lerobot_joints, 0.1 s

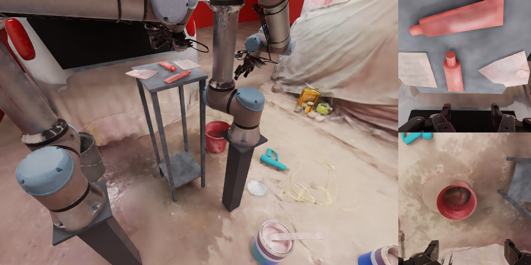R joints 23 -91 130 -130 -68 -74, 374 -630 749, 36 13 -92, -15 99 9, 88. L joints -2 -92 100 -93 -40 -94, 322 -123 1015, 78 1 -63, -2 100 0, 59. Camera -452 149 1213, 67 -38 -64, -50 -86 -2
{"right_j1.pos": 22.8, "right_j2.pos": -90.5, "right_j3.pos": 129.8, "right_j4.pos": -130.0, "right_j5.pos": -67.6, "right_j6.pos": -73.9, "right_grip.pos": 100, "left_j1.pos": -2.1, "left_j2.pos": -92.0, "left_j3.pos": 99.6, "left_j4.pos": -93.5, "left_j5.pos": -39.5, "left_j6.pos": -94.3, "left_grip.pos": 68}

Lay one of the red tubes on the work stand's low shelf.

{"right_j1.pos": 20.0, "right_j2.pos": -86.1, "right_j3.pos": 132.5, "right_j4.pos": -134.6, "right_j5.pos": -67.2, "right_j6.pos": -78.1, "right_grip.pos": 100, "left_j1.pos": -1.3, "left_j2.pos": -86.1, "left_j3.pos": 99.4, "left_j4.pos": -100.2, "left_j5.pos": -37.5, "left_j6.pos": -93.1, "left_grip.pos": 68}
